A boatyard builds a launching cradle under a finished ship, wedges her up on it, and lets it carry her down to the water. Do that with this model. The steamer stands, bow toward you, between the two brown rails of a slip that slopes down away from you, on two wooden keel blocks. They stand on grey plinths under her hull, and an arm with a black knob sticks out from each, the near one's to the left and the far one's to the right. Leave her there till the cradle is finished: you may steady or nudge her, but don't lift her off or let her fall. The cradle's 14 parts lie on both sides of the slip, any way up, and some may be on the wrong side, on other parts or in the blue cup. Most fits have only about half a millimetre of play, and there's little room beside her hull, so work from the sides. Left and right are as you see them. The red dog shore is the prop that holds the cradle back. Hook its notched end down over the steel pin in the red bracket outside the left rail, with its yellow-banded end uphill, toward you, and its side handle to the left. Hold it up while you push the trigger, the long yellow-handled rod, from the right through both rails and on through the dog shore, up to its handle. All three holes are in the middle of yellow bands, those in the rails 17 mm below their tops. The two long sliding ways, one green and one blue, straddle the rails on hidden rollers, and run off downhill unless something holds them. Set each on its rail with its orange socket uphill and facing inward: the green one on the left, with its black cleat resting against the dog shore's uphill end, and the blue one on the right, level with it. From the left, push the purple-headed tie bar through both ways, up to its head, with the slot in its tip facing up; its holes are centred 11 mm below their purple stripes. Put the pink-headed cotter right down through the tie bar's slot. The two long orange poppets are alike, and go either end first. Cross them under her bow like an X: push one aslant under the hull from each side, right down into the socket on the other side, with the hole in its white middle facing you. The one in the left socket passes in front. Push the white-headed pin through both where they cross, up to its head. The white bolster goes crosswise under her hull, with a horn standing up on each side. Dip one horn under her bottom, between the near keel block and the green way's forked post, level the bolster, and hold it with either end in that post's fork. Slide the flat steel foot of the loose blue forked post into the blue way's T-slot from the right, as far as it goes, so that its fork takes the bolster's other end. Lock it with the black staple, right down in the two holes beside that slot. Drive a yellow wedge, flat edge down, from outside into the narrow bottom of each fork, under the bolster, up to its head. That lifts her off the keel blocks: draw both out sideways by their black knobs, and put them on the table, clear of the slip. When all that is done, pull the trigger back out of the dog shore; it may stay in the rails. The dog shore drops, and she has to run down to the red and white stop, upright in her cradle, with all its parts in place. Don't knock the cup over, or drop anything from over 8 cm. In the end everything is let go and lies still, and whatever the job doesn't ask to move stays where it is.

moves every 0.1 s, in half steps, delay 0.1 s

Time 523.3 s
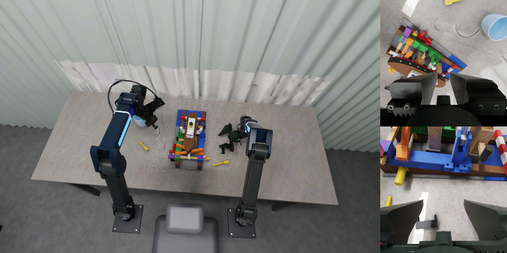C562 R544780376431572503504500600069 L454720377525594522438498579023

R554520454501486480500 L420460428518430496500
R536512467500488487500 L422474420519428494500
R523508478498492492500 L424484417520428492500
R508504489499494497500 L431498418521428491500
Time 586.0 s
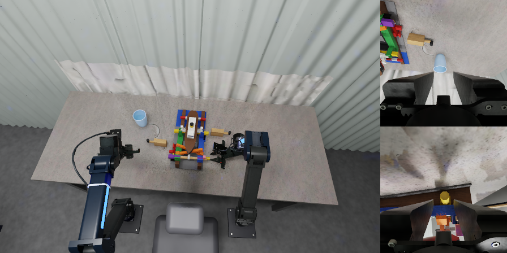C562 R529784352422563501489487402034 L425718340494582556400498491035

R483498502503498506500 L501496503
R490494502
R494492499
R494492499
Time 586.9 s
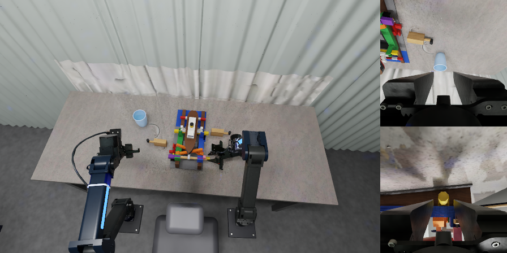C562 R526785352421561501491489401034 L425717341494582557400498492035

hold
R497500501
R493502501
R486508501
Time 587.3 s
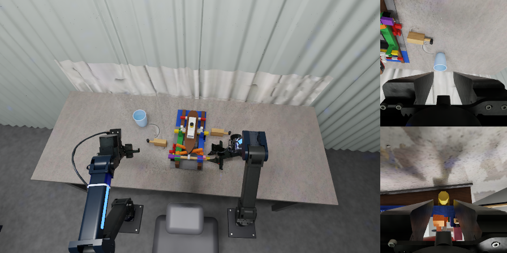C562 R526784352420560501491489401034 L425717341494582557400498492035

R480512503
R480514503
R486514501
R491510500
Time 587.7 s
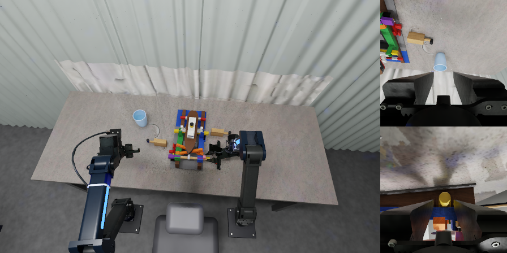C562 R522786352420560501491490401034 L425717341494582557400498492035

R494508499
R498506499
R499506497
R499506497500502500465
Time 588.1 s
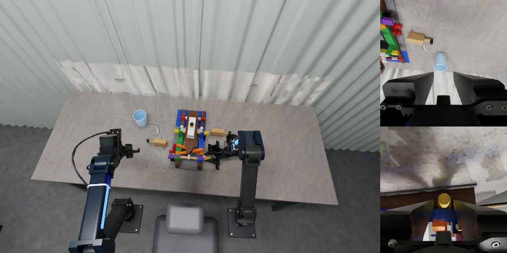C562 R521787352420560501491489401034 L425717341494582557400498492035

R499506497500502500465
R500504500500500500478
R500502500500500500485
R500502500501500498485
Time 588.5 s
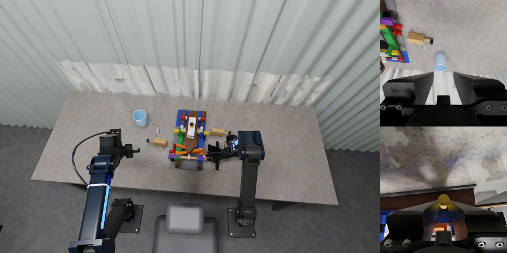C562 R521787352420560501491489401015 L425718341494582557400498492035

R500502500501500498485
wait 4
R512502499
R523502499
R529502497
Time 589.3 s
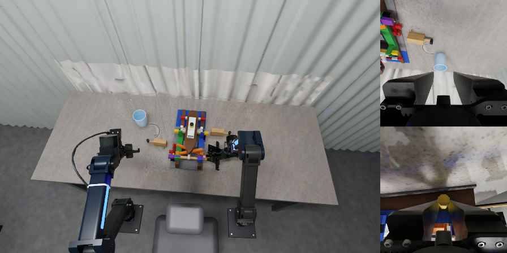C562 R521787352420560501491490401015 L425717341494582557400498492035

R533502497
R530502498
R525502495
R522502496
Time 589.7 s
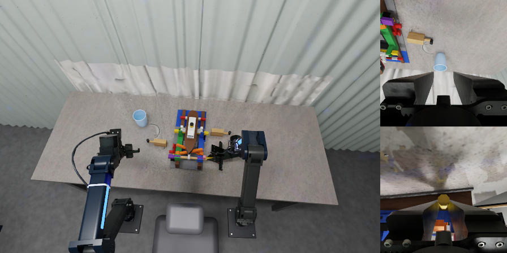C562 R526787352420560501491490401015 L425717341494582557400498492035

R520502497
R519502499
R519502499
R517502498
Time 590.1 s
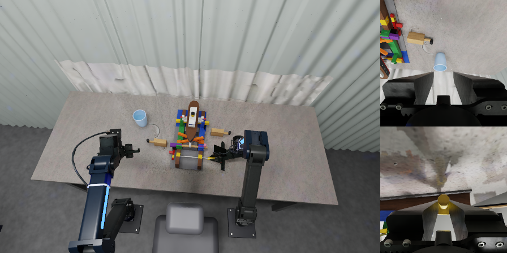C562 R529787351420560501491490401015 L425717341494582557400498492035

R510502498
R505502498
hold
hold
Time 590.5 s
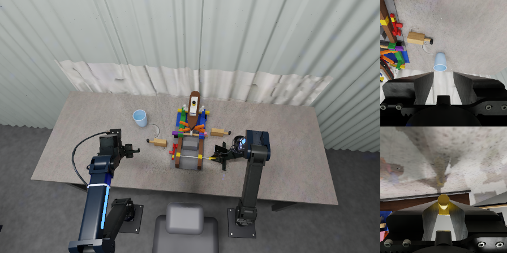C562 R531787351420560501490490401015 L425717341494582557400498492035

hold
R503502499500500500517
R503502499500500500517
R500500500500500500514
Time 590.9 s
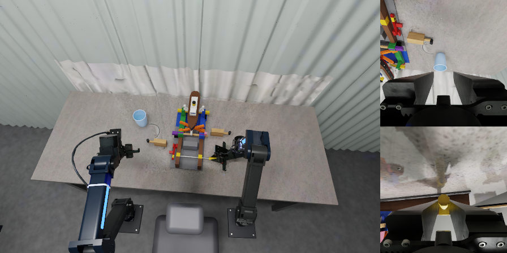C562 R531787351420560501491490401017 L425717341494582557400498492035

hold
hold
hold
hold
